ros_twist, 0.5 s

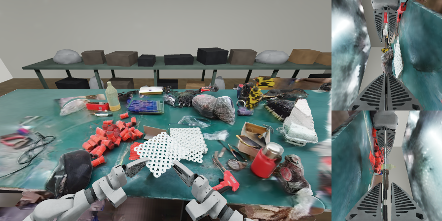R 433 -22 101, 77 64 1, -1 -1 100, 25. L 464 120 97, 63 -78 -1, -1 0 -100, 2. Base. Camera 51 25 666, 83 0 -55, -1 -100 0

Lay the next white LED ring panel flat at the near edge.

right_twist: {linear: {x: 0.003, y: -0.060, z: -0.046}, angular: {x: -0.15, y: 0.40, z: -0.76}}
right_gripper: {position: 0.026}
left_twist: {linear: {x: -0.029, y: 0.053, z: 0.006}, angular: {x: 0.04, y: 0.03, z: 0.33}}
left_gripper: {position: 0.000}
cmd_vel: {linear: {x: 0.000, y: 0.000}, angular: {z: -0.005}}
